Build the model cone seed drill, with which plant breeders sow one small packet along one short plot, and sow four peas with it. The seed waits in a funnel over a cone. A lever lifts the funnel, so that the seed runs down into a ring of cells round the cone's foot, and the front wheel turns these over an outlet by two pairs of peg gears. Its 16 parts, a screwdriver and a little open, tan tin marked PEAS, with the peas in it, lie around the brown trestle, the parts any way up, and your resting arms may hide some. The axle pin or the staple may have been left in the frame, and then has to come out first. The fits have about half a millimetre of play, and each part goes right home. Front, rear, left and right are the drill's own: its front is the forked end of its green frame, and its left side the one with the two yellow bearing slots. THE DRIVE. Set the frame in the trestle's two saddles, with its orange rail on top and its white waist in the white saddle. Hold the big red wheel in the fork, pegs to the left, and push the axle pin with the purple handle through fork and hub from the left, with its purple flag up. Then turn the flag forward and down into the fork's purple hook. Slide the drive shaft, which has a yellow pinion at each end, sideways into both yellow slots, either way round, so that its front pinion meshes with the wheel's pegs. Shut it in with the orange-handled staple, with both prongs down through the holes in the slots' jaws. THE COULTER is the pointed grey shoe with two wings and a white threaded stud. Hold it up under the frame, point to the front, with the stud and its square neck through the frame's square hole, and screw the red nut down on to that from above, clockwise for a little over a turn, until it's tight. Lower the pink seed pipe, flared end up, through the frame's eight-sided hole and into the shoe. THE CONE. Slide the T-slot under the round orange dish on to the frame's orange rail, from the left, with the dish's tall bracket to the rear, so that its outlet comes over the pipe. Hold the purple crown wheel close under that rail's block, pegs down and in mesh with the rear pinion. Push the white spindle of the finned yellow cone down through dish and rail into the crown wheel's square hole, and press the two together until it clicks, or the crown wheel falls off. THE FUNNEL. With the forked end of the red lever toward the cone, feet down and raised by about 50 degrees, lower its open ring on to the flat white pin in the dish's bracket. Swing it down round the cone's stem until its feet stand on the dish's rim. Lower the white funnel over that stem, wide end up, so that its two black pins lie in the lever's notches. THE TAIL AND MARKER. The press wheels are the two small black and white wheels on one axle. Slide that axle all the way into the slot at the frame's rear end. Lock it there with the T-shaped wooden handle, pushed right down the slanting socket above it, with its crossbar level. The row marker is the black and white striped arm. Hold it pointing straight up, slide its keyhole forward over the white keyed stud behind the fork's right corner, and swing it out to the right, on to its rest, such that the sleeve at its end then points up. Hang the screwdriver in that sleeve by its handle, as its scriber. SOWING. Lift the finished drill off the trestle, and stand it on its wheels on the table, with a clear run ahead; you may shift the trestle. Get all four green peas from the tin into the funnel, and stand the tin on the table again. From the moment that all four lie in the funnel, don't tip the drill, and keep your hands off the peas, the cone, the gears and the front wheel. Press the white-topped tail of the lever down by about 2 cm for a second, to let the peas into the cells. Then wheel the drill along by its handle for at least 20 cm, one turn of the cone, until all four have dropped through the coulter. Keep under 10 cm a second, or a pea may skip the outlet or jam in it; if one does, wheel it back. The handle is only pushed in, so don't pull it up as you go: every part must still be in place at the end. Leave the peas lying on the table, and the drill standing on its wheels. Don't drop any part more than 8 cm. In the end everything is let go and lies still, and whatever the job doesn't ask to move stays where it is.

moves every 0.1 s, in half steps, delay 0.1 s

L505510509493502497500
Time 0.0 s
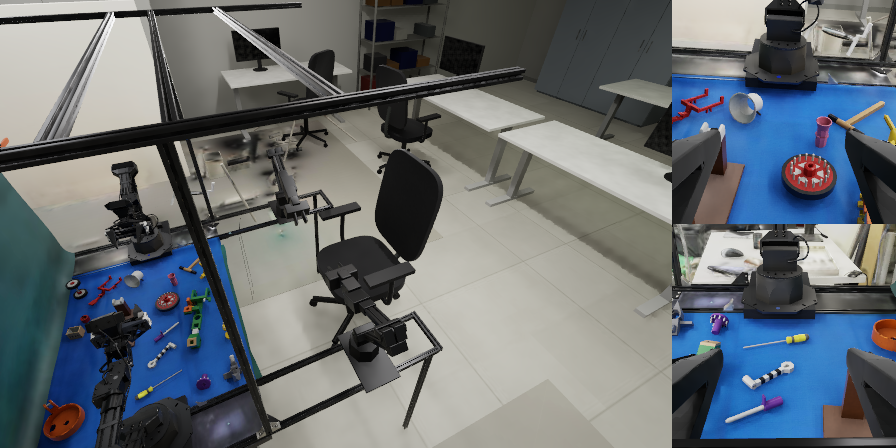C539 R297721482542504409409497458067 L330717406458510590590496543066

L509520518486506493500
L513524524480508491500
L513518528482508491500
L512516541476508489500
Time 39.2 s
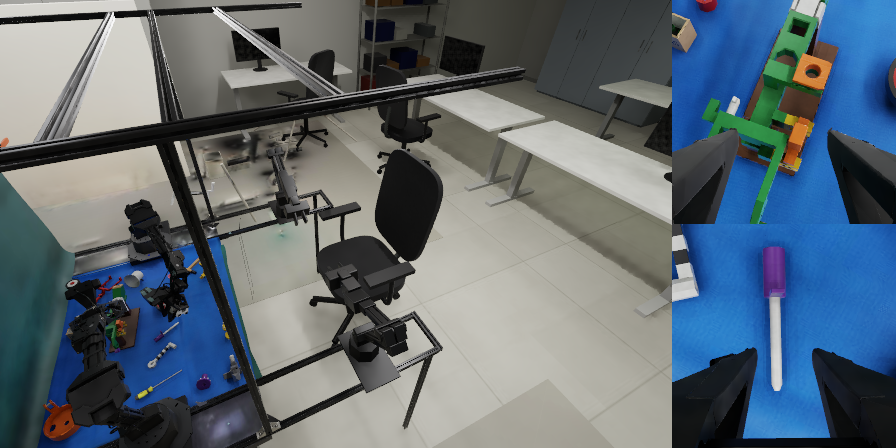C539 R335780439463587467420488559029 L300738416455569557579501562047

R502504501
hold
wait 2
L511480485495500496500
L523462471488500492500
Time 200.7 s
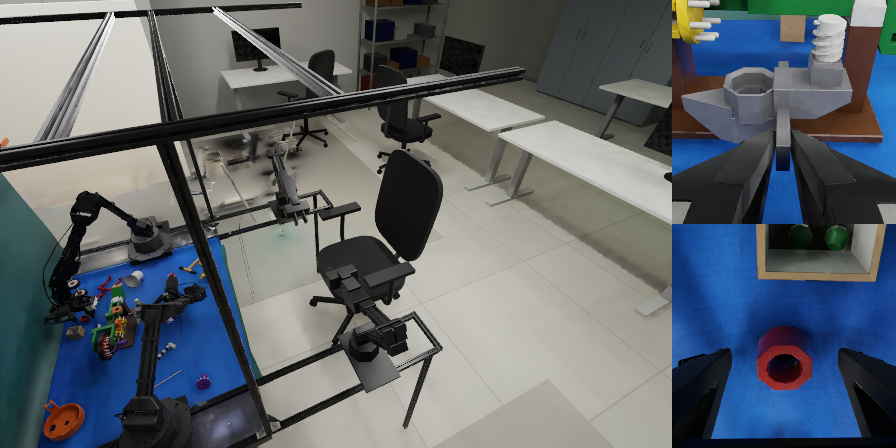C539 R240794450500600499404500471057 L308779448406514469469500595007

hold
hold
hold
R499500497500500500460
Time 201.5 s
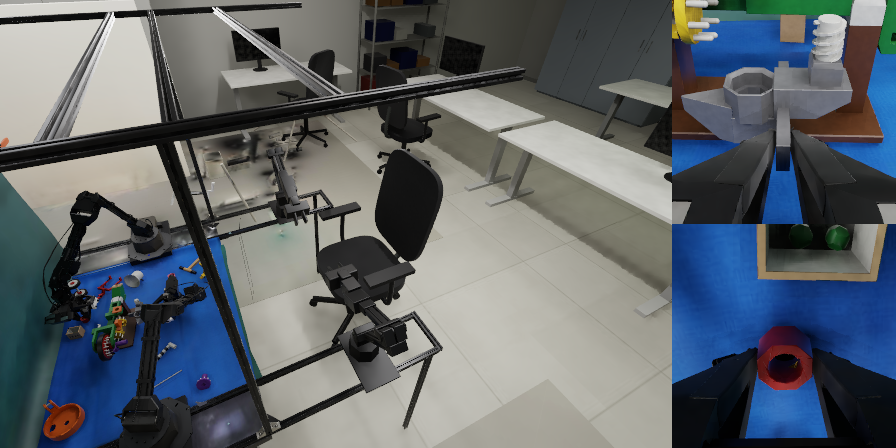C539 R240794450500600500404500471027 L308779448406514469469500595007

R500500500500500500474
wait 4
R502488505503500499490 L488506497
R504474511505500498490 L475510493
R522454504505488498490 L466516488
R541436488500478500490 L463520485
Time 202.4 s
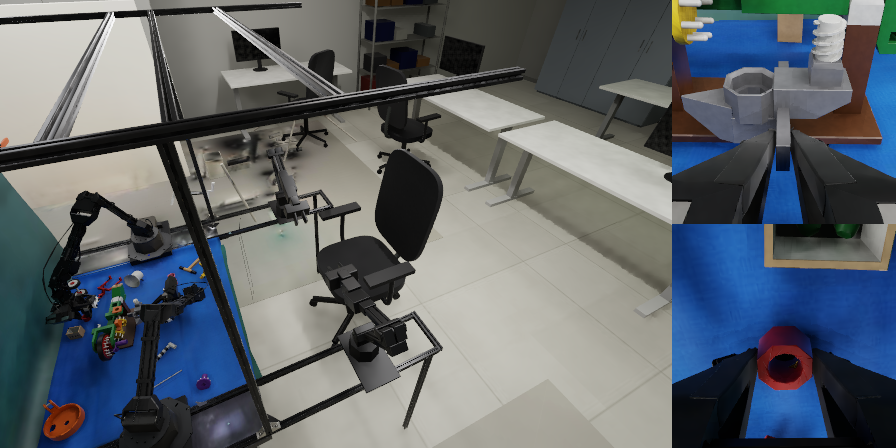C539 R241793453501600505405503469027 L305780448406514469469500595007

R539438479496480500490 L476518486
R550436477493474501490 L477518487
R555432477494470499490 L477520487
R546438477493474501490 L479518488
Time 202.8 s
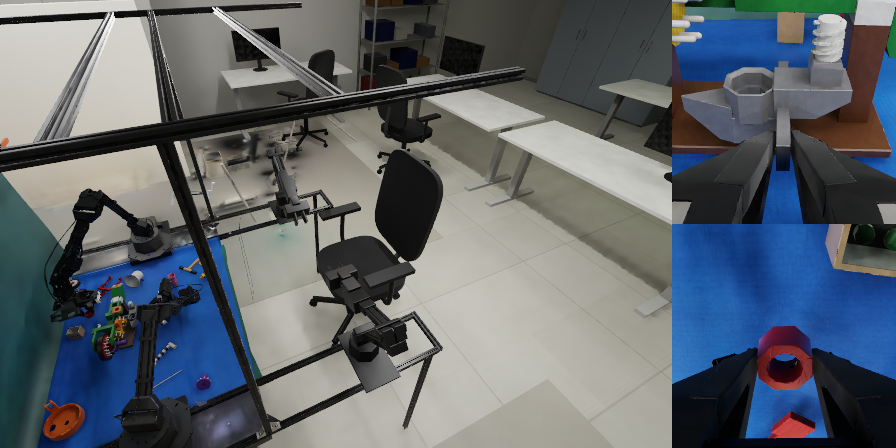C539 R248785451501600506410503456027 L300782447406514469469500595007

R551436480494472499490 L480516486
R557430483494468499490 L484516486
R547438485494474499490 L490512489
R552436487494472499490 L495510491
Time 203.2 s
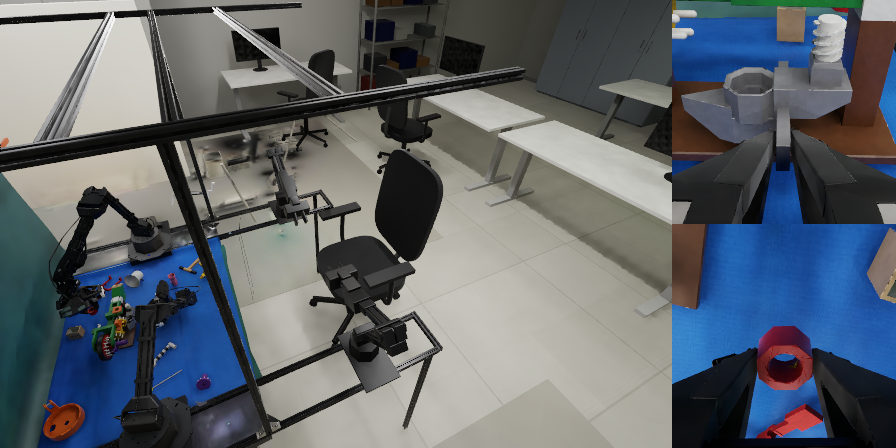C539 R255779450500600506418504443027 L298784446406514469469500595007

R559432488494468499490 L497508492
R551438491494474499490 L499506493
R556436493494472499490 L499506493
R557432496494468499490 L499506493
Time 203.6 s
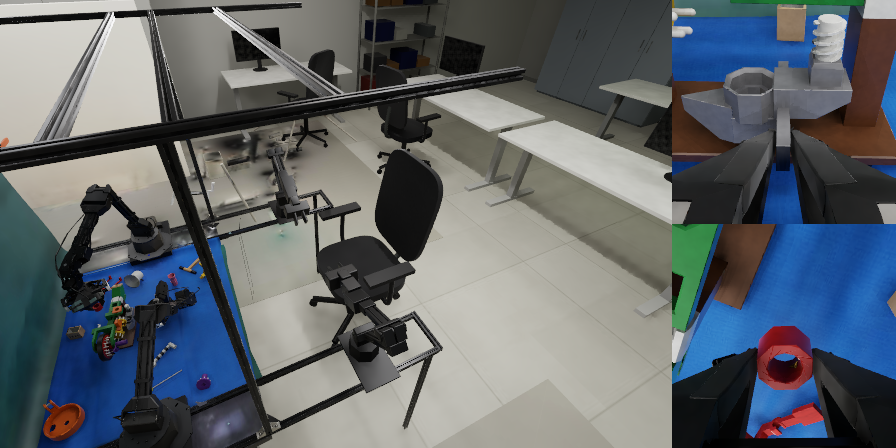C539 R264771450500600507430504429027 L297785445406514469469500595007

R548438496494474499490 L498504495
R547440498494476499490 L500502496
R542444500494476499490
R540446499494478499490
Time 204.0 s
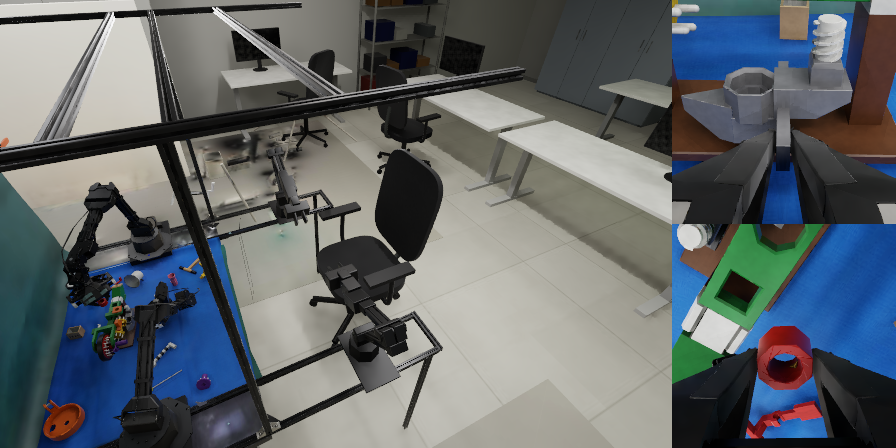C539 R271765450499600507440505420027 L297785445406514469469500595007

R538450500494480499490
R525460499494488499490
R520462496492490498490
R516462494492490498490
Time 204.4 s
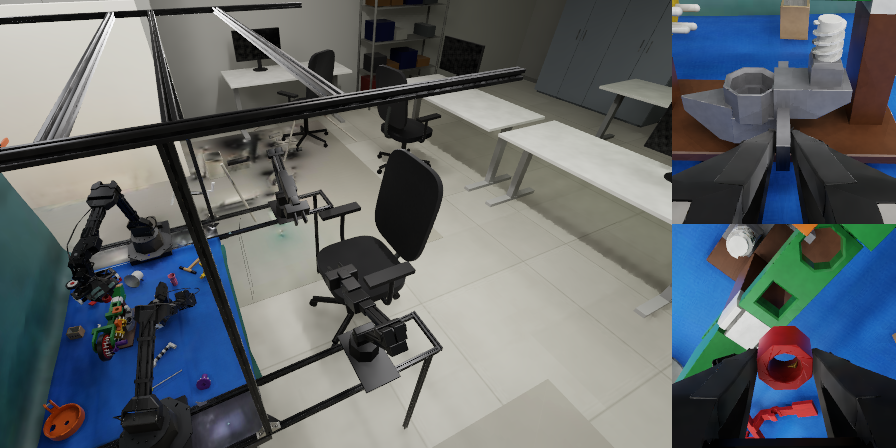C539 R276760451498600507448505415027 L297785445406514469469501595007

R518460495490490498490
R520462494490490498490
R520462496490492498490
R518464495492492498490
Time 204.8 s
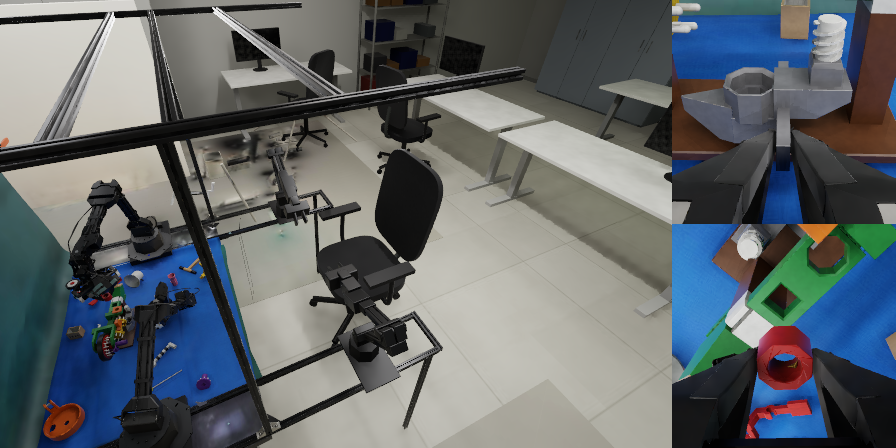C539 R277758451498600505452504412027 L297785445406514469469501595007

R516464494492492498490
R511470494492494498490
R509474495495496497490
R509476495495496497490
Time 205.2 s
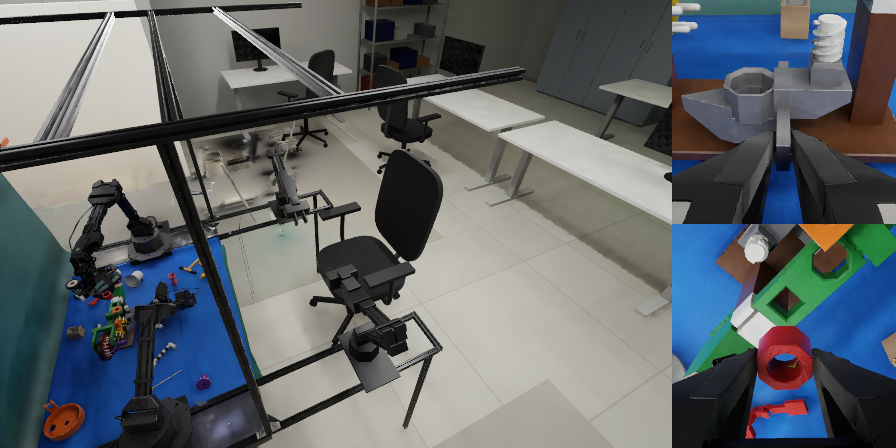C539 R278756451498600504454503411027 L297785445406514469469501595007

R507478494495498497490
R506480496495498497490
R507480494495498497490
R506482496494498499490
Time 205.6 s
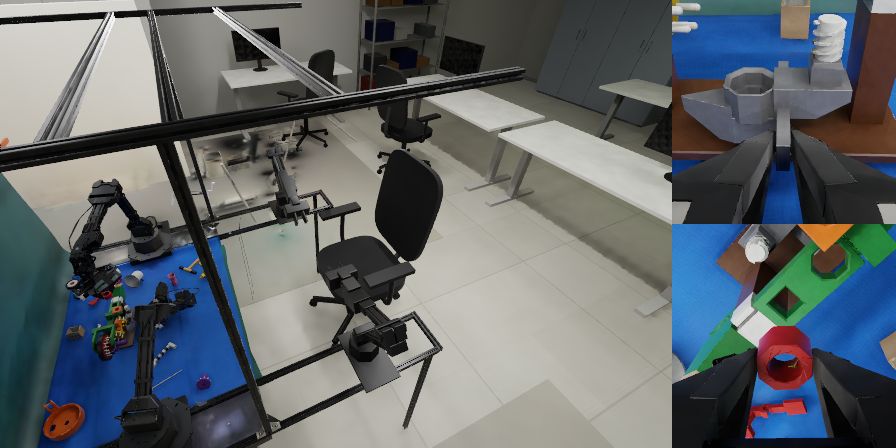C539 R279755450498600504455503411027 L297785445406514469469501595007

R504490500
R504494500
hold
hold
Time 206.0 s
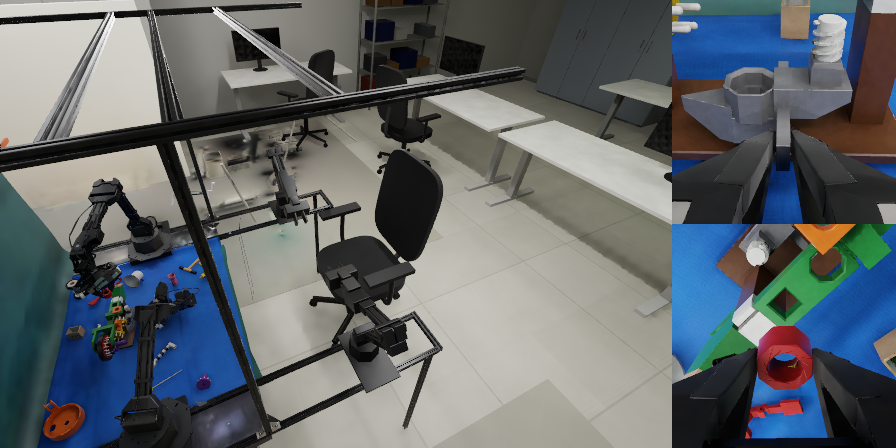C539 R279753450499600501456501410027 L297785445406514469469501595007

hold
R500510496498500499490 L492502498
R502520492496500498490 L484504497
R500532496 L477502493
R499542502 L469500490
R498548504 L469500490
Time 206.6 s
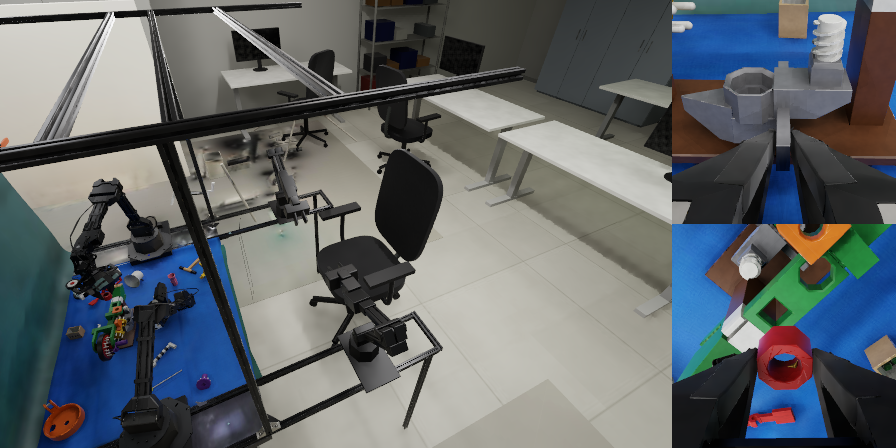C539 R280755448499600498456498410027 L295786444406514469469501595007

R498550504 L470498493
R497544505 L479496497
R497542507506502501490 L481494498
R497542512508502502490 L483494499
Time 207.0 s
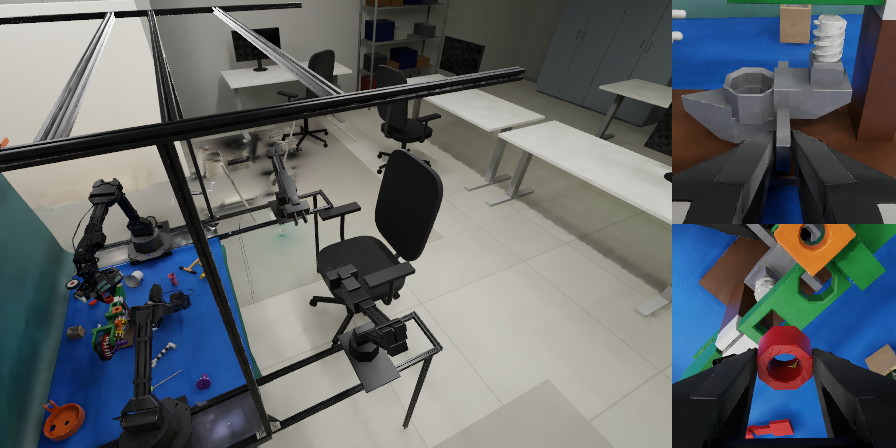C539 R280759448500600496456497410027 L291786443406514469469501595007

R497542512509502500490 L483492499
R498540510509500500490 L481492502
R497536507508502502490 L481490507
R497532507508502502490 L487492509
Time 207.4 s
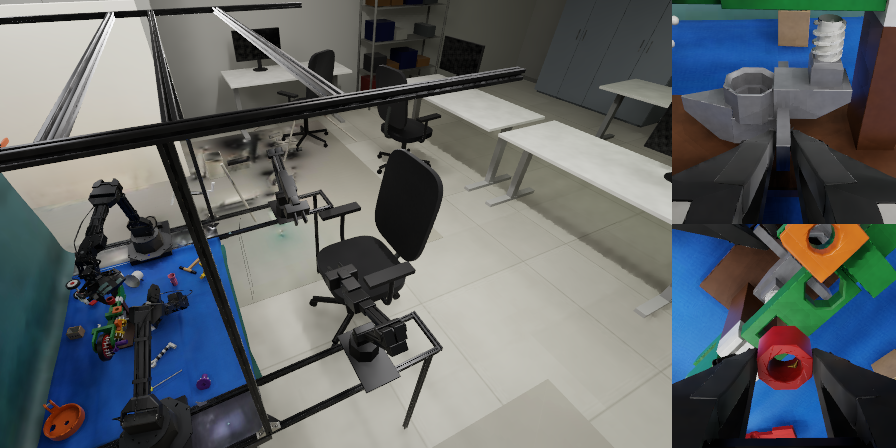C539 R280762448500600497456497410027 L289786443406514469469501595007

R496532509508502502490 L491492509
R496532509508502502490 L493494506
R496530509508502502490 L495494506
R496526509506502501490 L495494506
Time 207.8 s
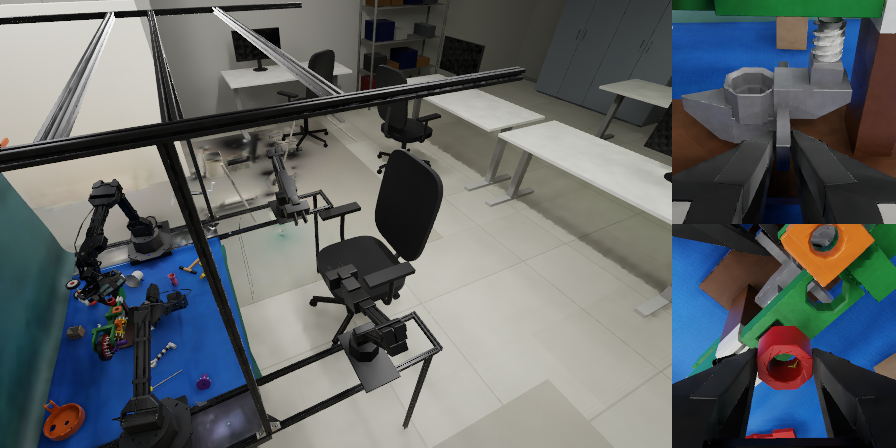C539 R280763449499600498456498410027 L289786443406514469469501595007

R497524507506502501490 L496496505
R497522507506502501490 L495498502
R497518507
R496510503
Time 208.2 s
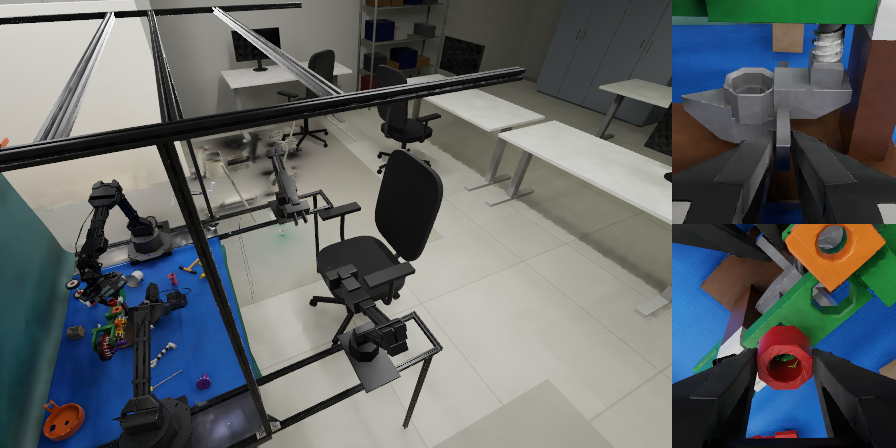C539 R280765449499600500456499410027 L288785444406514469469500595007

R497506501
hold
hold
hold
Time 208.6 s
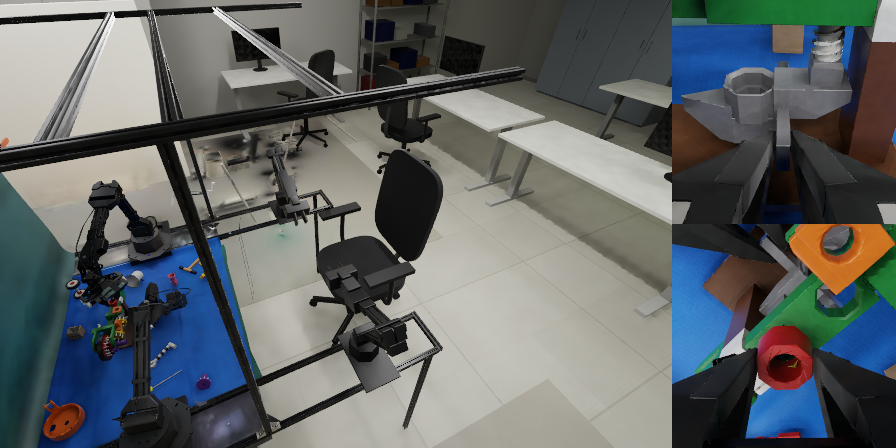C539 R280766450499600501456500410027 L288785444406514469469500595007

hold
L501498498
L503494499
L503490499
L503488499
L503486499
L503482499
L503480499
L503476499
L503474499
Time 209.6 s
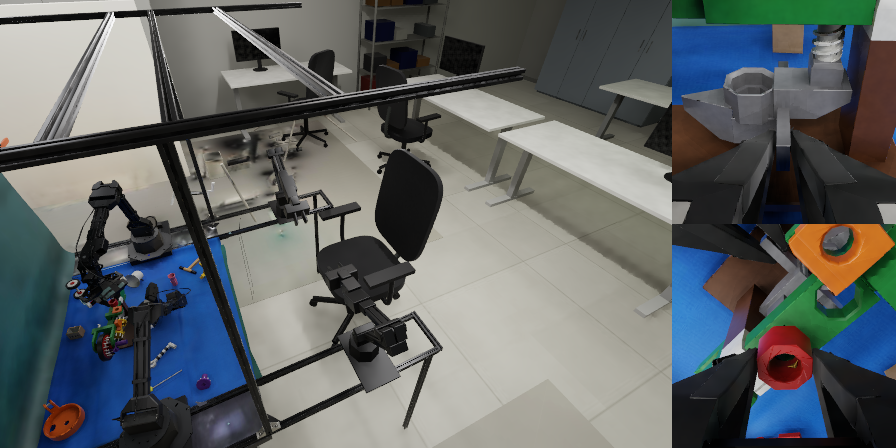C539 R280766450499600501455500410027 L288785444406514469469501595007

L503472499
L503470499
L503472499
L503476499
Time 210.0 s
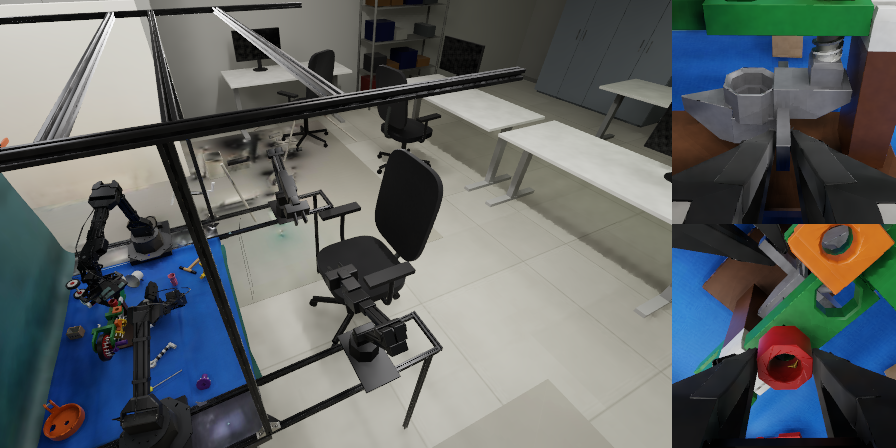C539 R280766450499600501455500411027 L288784444406514469469502595007

L503476499
L503476499
L503478499
L503478499
L502482501
